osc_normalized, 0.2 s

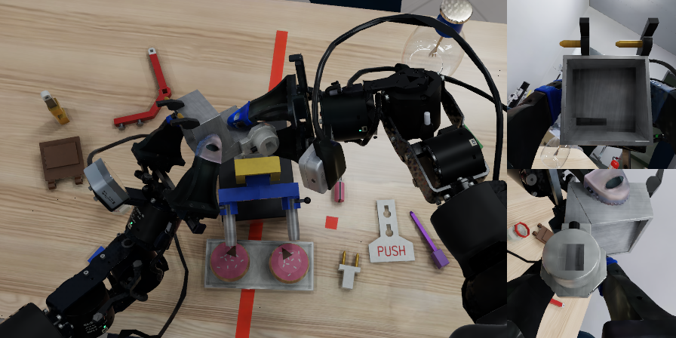R 314 26 274, -18 96 -21, 43 27 86, 18. L 305 64 301, 73 -36 59, -67 -55 50, 61. Camera 60 -25 895, 32 4 -95, 12 -99 0

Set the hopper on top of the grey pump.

[0.000, -0.001, -0.002, -0.004, 0.002, -0.002, 0.86, 0.000, 0.000, 0.000, 0.000, 0.000, 0.000, -0.03]
